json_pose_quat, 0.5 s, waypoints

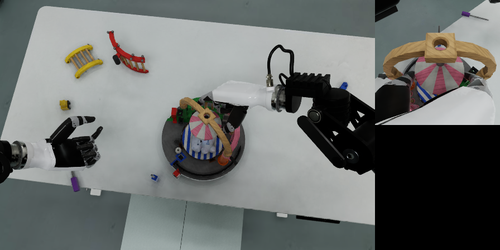R 386 -27 134, -55 54 -64, 70 71 0, 72, tips -26 118 206, -29 201 209, -39 127 163, -60 130 156, -82 134 150. L 357 238 148, 84 -53 -12, -22 -13 -97, 37, tips 28 111 189, 30 183 200, 37 127 148, 58 132 142, 80 136 135. Camera 184 -1 773, 29 4 -96, 9 -100 -1
{"right": {"position": [0.386, -0.027, 0.134], "rotation": [0.395, -0.345, -0.836, -0.162], "gripper": 0.072, "thumb": [-0.026, 0.118, 0.206], "index": [-0.029, 0.201, 0.209], "middle": [-0.039, 0.127, 0.163], "ring": [-0.060, 0.130, 0.156], "little": [-0.082, 0.134, 0.150]}, "left": {"position": [0.357, 0.238, 0.148], "rotation": [0.251, -0.436, 0.608, -0.614], "gripper": 0.037, "thumb": [0.028, 0.111, 0.189], "index": [0.030, 0.183, 0.200], "middle": [0.037, 0.127, 0.148], "ring": [0.058, 0.132, 0.142], "little": [0.080, 0.136, 0.135]}}

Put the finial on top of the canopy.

{"right": {"position": [0.386, -0.027, 0.150], "rotation": [0.394, -0.345, -0.837, -0.161], "gripper": 0.028}, "left": {"rotation": [0.251, -0.437, 0.608, -0.614], "gripper": 0.039}}
